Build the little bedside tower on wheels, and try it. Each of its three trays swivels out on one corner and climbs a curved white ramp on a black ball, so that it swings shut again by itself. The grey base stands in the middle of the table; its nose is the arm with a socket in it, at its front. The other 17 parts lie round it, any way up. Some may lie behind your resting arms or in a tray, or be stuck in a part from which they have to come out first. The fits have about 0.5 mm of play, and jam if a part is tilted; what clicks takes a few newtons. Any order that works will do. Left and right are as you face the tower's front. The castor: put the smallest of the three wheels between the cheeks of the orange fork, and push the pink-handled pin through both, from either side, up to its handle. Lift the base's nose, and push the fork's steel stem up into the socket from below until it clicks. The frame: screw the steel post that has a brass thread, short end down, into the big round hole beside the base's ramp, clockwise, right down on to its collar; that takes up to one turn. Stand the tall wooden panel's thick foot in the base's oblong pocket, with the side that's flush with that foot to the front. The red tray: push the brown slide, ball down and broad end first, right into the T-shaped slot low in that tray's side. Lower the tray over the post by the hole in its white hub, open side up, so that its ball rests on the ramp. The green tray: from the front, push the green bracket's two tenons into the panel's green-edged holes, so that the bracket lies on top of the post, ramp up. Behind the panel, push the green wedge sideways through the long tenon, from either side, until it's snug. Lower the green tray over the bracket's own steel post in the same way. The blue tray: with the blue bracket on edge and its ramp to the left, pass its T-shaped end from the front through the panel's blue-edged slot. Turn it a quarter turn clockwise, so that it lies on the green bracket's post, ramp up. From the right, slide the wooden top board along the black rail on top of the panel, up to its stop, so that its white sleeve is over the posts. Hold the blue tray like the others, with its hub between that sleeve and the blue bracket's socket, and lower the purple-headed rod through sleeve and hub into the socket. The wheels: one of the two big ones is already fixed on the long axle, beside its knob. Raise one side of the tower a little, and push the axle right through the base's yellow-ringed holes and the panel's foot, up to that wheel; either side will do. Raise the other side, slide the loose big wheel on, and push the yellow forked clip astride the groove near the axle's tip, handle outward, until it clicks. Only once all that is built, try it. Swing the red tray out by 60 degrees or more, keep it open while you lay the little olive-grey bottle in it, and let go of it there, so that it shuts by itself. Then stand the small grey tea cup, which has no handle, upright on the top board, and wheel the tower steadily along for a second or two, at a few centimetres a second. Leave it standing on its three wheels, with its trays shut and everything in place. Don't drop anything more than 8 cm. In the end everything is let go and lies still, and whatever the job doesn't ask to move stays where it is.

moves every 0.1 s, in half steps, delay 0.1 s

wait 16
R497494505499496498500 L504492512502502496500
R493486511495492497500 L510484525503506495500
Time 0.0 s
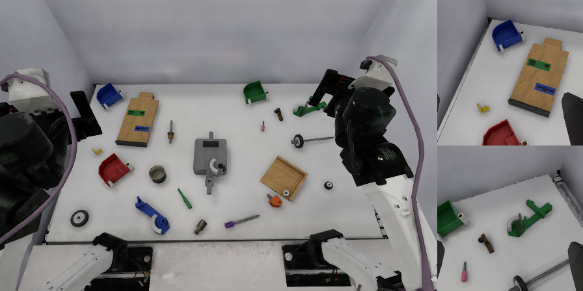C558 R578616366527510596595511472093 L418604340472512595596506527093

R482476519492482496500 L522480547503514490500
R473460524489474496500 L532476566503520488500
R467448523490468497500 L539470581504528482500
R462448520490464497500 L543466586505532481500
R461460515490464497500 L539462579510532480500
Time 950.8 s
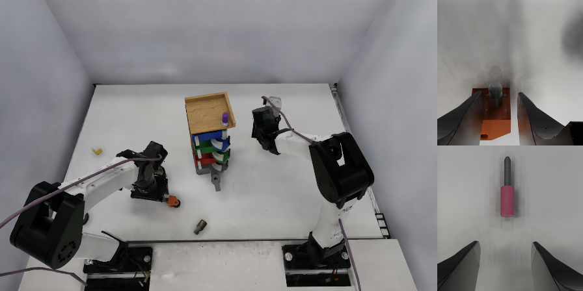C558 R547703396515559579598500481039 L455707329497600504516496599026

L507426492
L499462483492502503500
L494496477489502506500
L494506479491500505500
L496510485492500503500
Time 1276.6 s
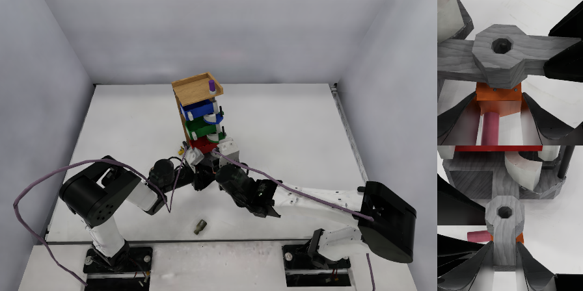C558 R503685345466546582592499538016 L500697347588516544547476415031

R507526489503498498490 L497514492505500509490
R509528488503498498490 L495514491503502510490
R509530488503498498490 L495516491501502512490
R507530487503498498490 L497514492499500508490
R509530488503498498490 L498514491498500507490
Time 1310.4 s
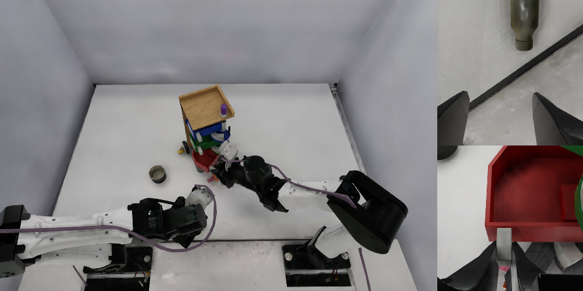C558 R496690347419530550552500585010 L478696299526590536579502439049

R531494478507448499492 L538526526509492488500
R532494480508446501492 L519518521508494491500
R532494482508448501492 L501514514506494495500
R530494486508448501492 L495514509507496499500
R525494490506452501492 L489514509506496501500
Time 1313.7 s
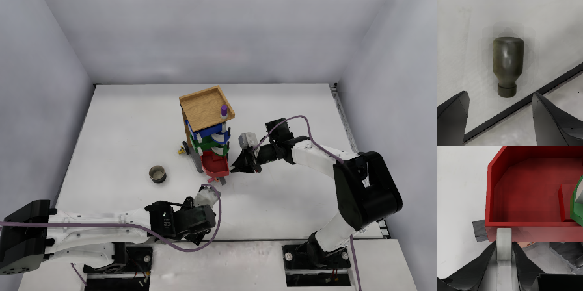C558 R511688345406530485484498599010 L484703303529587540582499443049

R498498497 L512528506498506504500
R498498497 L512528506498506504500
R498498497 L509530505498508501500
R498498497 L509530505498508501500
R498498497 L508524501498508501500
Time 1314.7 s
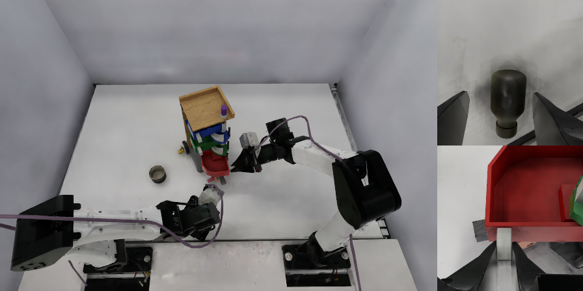C558 R511688345405528485483497599010 L487710306528586542583500444049

R498498497 L506506495497506502500
R498498497 L508500494498506501500
R498498497 L506500495497506502500
R498498497 L506500495497506502500
R498498497 L506502495497506502500
R498498497 L506500495497506502500
R498498497 L506500495497506502500
R498498497 L506500495497506502500
R498498497 L506500495497506502500
L506500495497506502500
L506500495497506502500
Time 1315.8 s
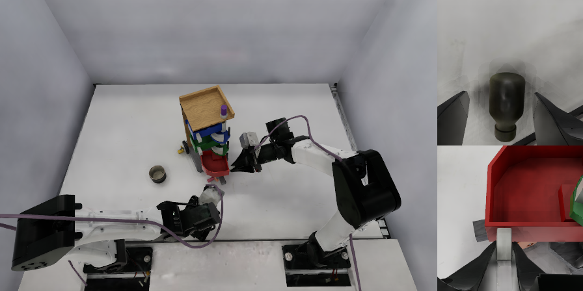C558 R511688345405528484483498599010 L487710307529586542582500443049

L506500495
L506498495
L505496496
L505496496
L505496496499502498484
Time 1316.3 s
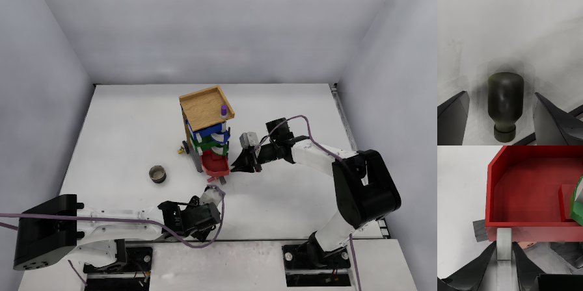C558 R511688345405528484483498599010 L487711306529587541581501442049

L506496498499502498484
L505496496499502498489
L505496496
L505496496
L505496496
L506496498499502498467
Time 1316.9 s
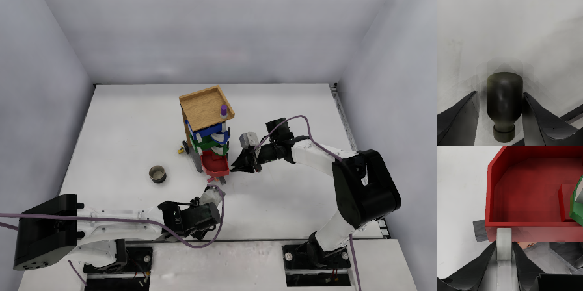C558 R511688345405528484483498599010 L487711306529587541581501442033

L506496498499502498467
L504496499499502498477
L504496499499500498477
L504496499499500498477
L513472494499504496490
L524446491499508493490
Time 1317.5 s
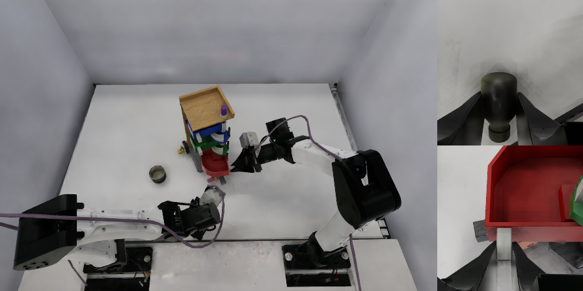C558 R511687345405528484483498599010 L487711306529587541581500441025

L521432491499506493490
L514426492499506493490
L498436491
L489444489
L487462490498502507490
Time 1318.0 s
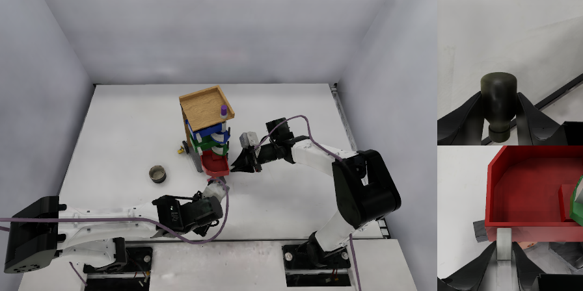C558 R511687345405528484483498599010 L491700307534585540580496440025

L490478490498502504490
L485494494499500506490
L483504495499498506490
L483506498499498506490
L483510501499496506490
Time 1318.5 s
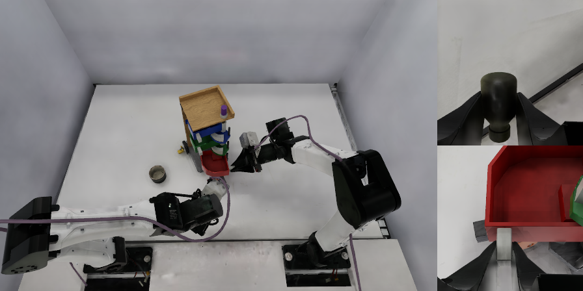C558 R511687345405528484483498599010 L490697306532586540580498440025

L483510501499496506490
L484510500499496506490
L484510500499496506490
L484510500501496504490
L484510500
L484510500
L484510500
L484510500
L486508501
L488504501
L494500502
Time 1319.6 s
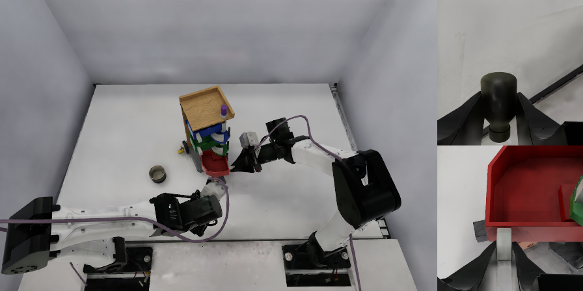C558 R511687345405528484483498599010 L489698306530587539580499440025

L496498501
L496498501
L496498501
L496498501
L496498501
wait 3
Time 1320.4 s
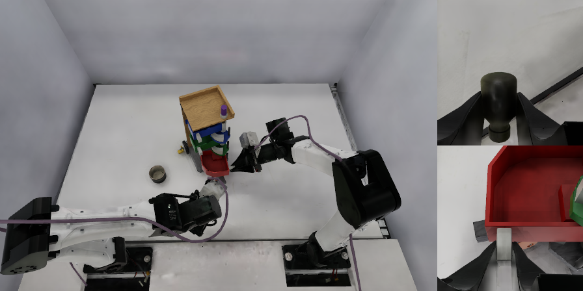C558 R511687345405528484483498599010 L488698306530587540581500441025

hold
hold
L507490512505516503490
L513480523511530507490
L519470534516544510490
L529460543520550510490
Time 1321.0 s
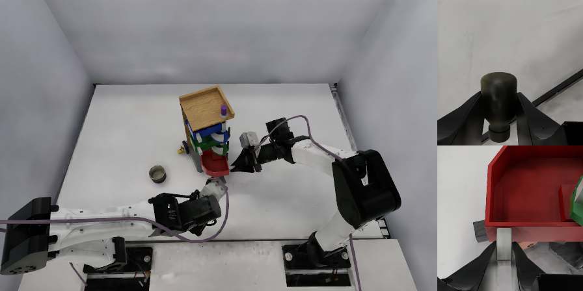C558 R511687345405528484483498599010 L487698307529586541577504437025

L537454547521556507490
L540454545519560508490
L543456545519562508490
L548454544521562507490
L550454544521562507490
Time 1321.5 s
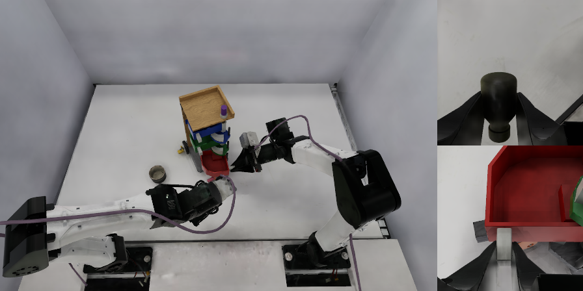C558 R511687345405528484483498599010 L489692315533585542556518419024

L550454544519562505490
L553454545521564504490
L552454546521564504490
L553452545521564504490
L554450546520564502490
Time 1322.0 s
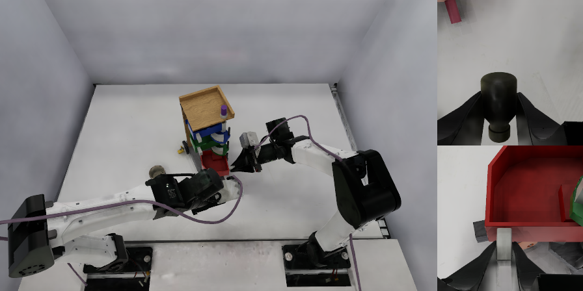C558 R511687345405528484483498599010 L492686322539583539526531409024

L554450546520564502490
L552454543521566504490
L551456542521566504490
L547456540521566507490
L547456540521564507490
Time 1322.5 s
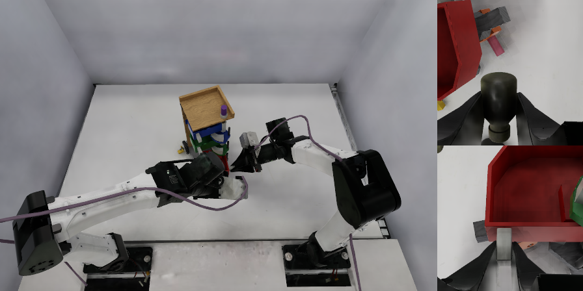C558 R511687345405528484483498599010 L497679330546581535494543410024

L544456539519564508490
L545458538519566508490
L543460538518566506490
L537470524512552503490
L529480510506538501490
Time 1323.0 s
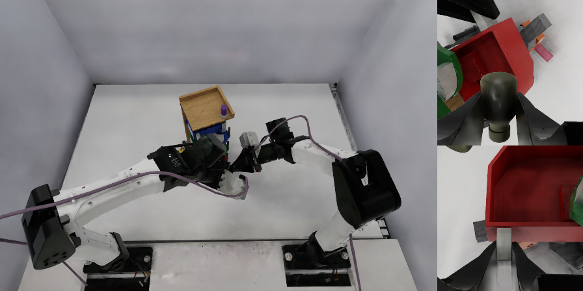C558 R511687345405528484483498599010 L501673338550581530464551422024

L526488500500524497490
L524488499498518494490
L525488503497512492490
L525486503497510492490
L525486503498510491490
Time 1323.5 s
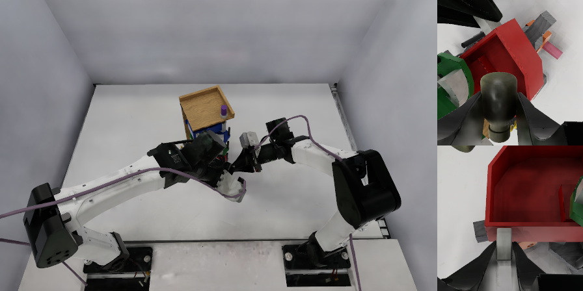C558 R511687345405528484483498599010 L501673338550582527455551427024

L524486504498510491490
L524486504498510491490
L524486504498508491490
L524488504498508491490
L524488504498508491490
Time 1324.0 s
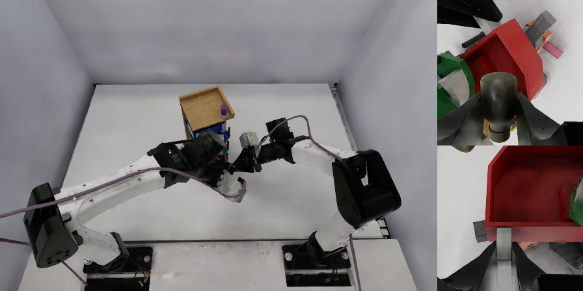C558 R511687345405528484483498599010 L501672338550582527455551427024

L524488504498508491490
L513504507496504495490
L501522512496502501490
L502526516
L509526518
L514526517496504498490
L518526516496506495490
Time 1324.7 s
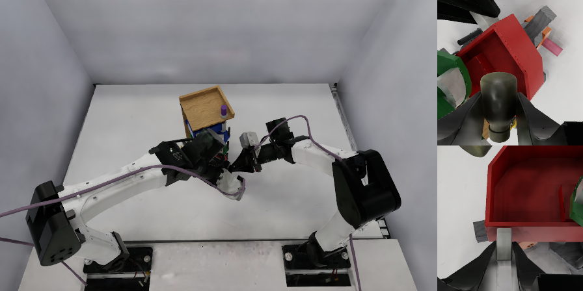C558 R511687345405528484483498599010 L500675339548583526454550426024

L520522520498506494490
L522520518497508492490
L522522518497508492490
L522522518497508492490
L524520517498508491490
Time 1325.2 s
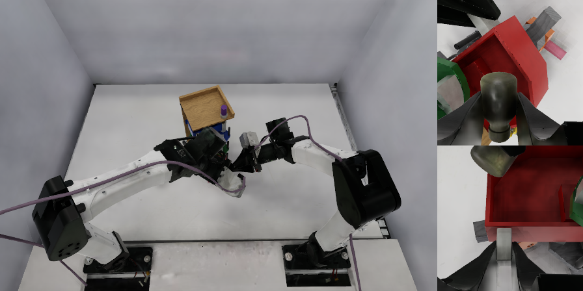C558 R511687345405528484483498599010 L501678342548584525454549426024

L522520515498508491490
L520518512498508491490
L517514509497508492490
L518512506497506492490
L518502504499506493490
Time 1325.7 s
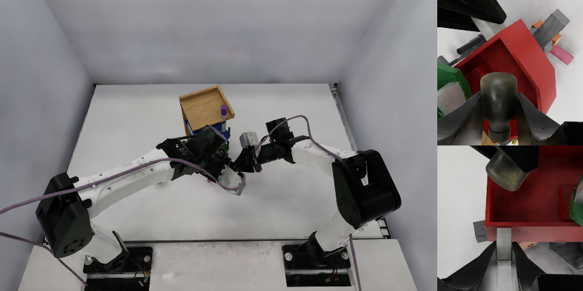C558 R511687345405528484483498599010 L502680344549583525454549426024

L520492502501506492490
L520492502501506492490
L520492502501506492490
L520492502501506492490
L520494502501506492490
L520492502501506492490
L517494502499504493490
L516494500499504493490
L514494502499504493490
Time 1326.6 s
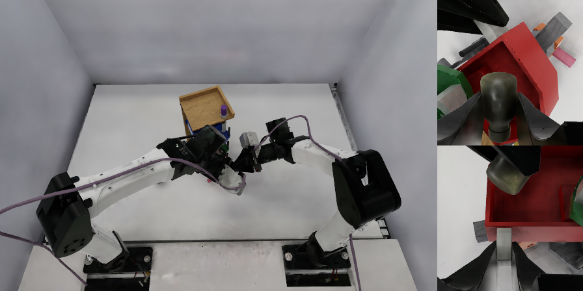C558 R511687345405528484483498599010 L502680345550583524454550427024

L514494502499504493490
L514494502501504494490
L514496502501504494490
L514494502501504494490
L514494502501504494490
L514496502501504494490
L514494502501504494490
L514496502501504494490
L510498510499502493490
L506500518499500493490
L508502519499502493490
L508506519499502493490
L511508514499504493490
L514512512499506493490
L513514510499506493490
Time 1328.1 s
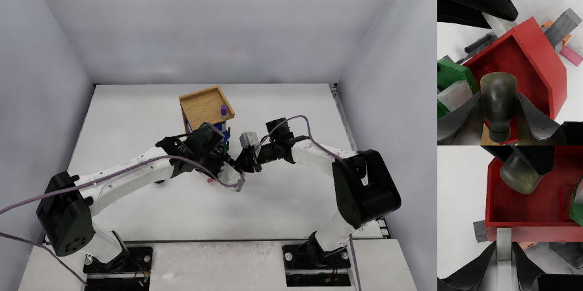C558 R511687345405528484483498599010 L502679347552582525455551426024

L510518510501506494490
L507520509499506496490
L507520509499504496490
L509516508498504494490
L509514505498504497490
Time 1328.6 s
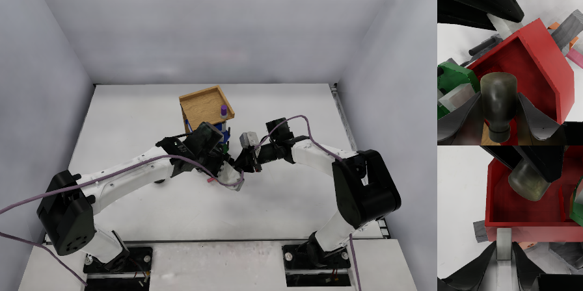C558 R511687345405528484483498599010 L503680348553581526455552427024

L506514498
L502514493497504502490
L501514492
L501512492
L501512492
L501512492
L501512492
L501514492
L502512493
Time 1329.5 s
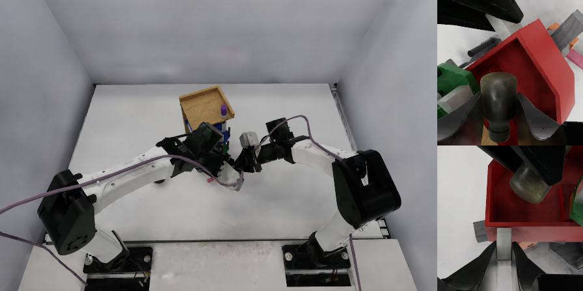C558 R511687345405528484483498599010 L503681348553581525455552428024

L503510495
L503506495
L502506496
L503506498
L503506498
L503506495
L503506495
L503506495
L503506498
L503506498
L503506498
L503508498
L503510498
L503512498
L506512498
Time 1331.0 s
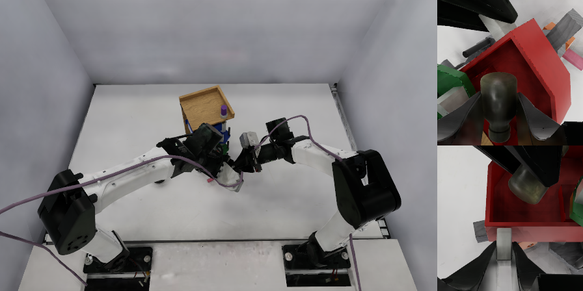C558 R511687345405528484483498599010 L502682348552581525454551427024

L507512499
L508510501
L507502505
L506494508502498496490
L506492508
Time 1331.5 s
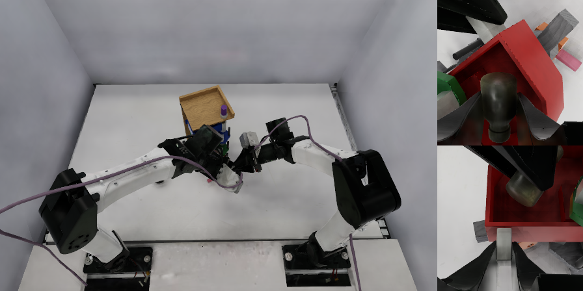C558 R511687345405528484483498599010 L502684348551582524454550427024

L509492505
L509492505
L509492505
L508492507
L508492507
L507492505
L505494503
L504496505
L502496503
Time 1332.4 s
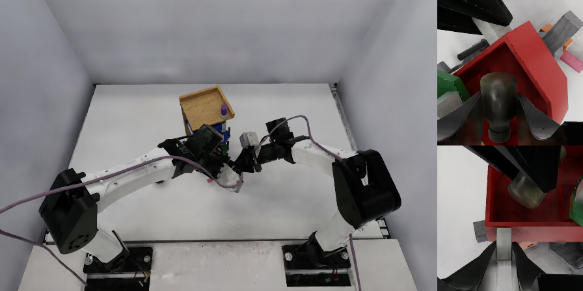C558 R511687345405528484483498599010 L502684348552582525454551427024

L501496502
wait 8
L503498500500500500514
L503498500500500500509
L501498502500500500508
hold
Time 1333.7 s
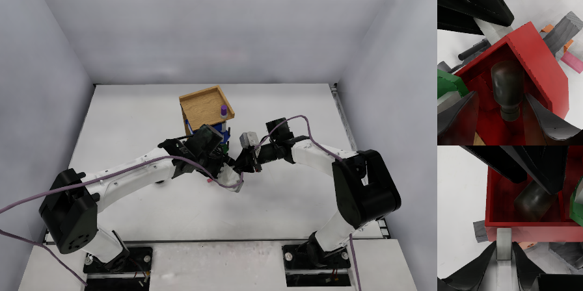C558 R511687345405528484483498599010 L502684348552582525455551427034

hold
hold
hold
hold
hold
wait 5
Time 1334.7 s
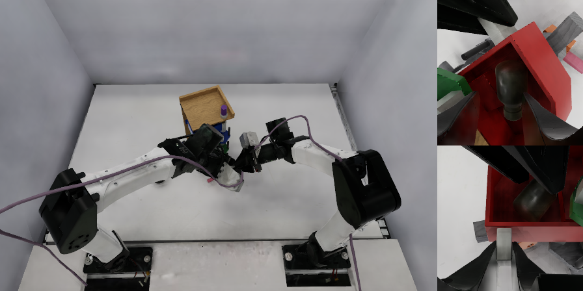C558 R511687345405528484483498599010 L503683349553581525455552427033

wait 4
L504474489502502499500
L511450481503502498500
L510426461
L508410443
L487408426
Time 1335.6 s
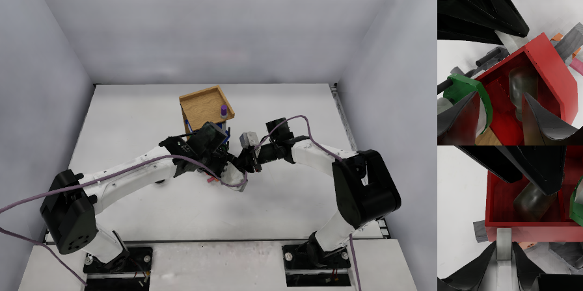C558 R511687345405528484483498599010 L506678346555580524454553429033

L471410421
L435432434494488505519
L412452450485482507519
L418474470486482508514
L409490485482478509537
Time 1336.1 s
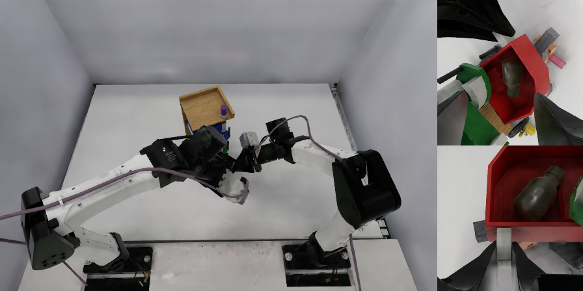C558 R511687345405528484483498599010 L503663333556580523455552428051

L403498490477476510537
L393500493473472511526
L388504487471472508500
L390506477468472505500
L401510471470476504500
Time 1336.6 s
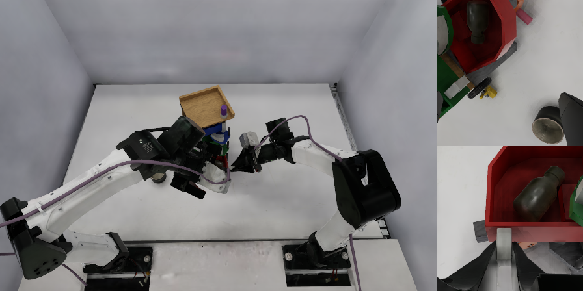C558 R511687345405528484483498599010 L487662334548585521465540415088

L403520480469474499500
L404532492466472496500
L423536492471476495500
L430542499473478491500
L438542503476480486500
